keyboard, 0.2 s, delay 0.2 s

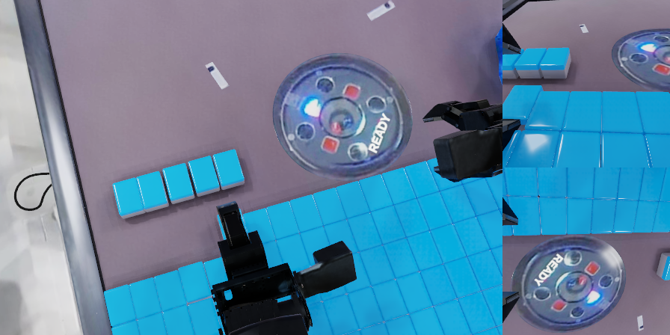R 267 825 326, -42 86 27, -23 -39 89, 65. L -28 870 213, -21 68 70, 20 73 -65, 65. Camera 925, 0 94 33, 100 0 0

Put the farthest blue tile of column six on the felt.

L> a4 f1 w7 k3 e1 l3
